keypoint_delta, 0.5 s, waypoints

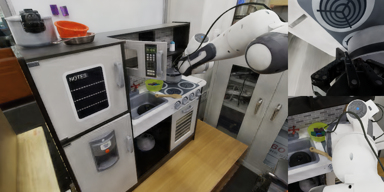R 237 396 1009, -9 75 66, -99 0 -14, 8. Camera 468, -2 50 87, 100 4 0

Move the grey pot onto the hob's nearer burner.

R566500493450500492468500484
